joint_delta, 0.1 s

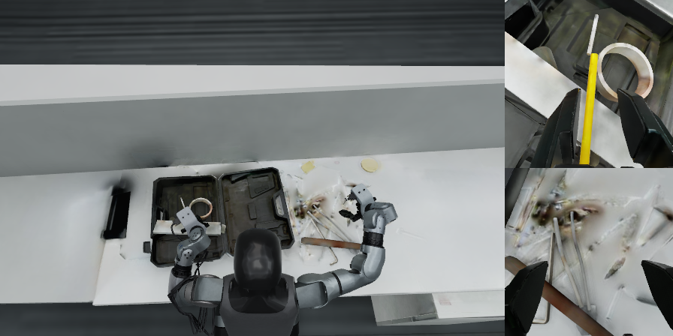R joints -47 -75 1 23 9 52 84, 311 -334 167, 46 30 -84, 50 -87 -4, 82. L joints -15 37 16 -40 -103 44 89, 269 245 107, 67 33 -66, 55 -82 15, 31. Camera -117 32 1144, 51 0 -86, 2 -100 2

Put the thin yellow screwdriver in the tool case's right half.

L508561373483558316525499
